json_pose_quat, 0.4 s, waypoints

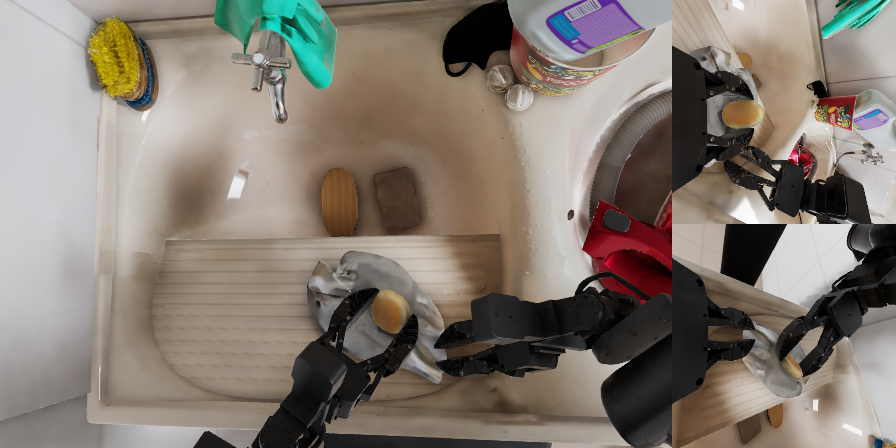R 204 -18 1, -26 68 -68, 96 9 -27, 17. L 264 59 37, 63 -49 -60, -54 -83 11, 54. Camera 299 -1 850, 10 17 -98, 2 -99 -16
{"right": {"position": [0.204, -0.018, 0.001], "rotation": [0.366, -0.654, -0.643, -0.159], "gripper": 0.017}, "left": {"position": [0.264, 0.059, 0.037], "rotation": [0.173, 0.863, -0.232, 0.414], "gripper": 0.054}}

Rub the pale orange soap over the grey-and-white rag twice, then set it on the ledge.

{"right": {"position": [0.203, -0.019, -0.003], "rotation": [0.365, -0.658, -0.641, -0.154], "gripper": 0.019}, "left": {"position": [0.289, 0.109, 0.030], "rotation": [0.165, 0.865, -0.231, 0.414], "gripper": 0.013}}
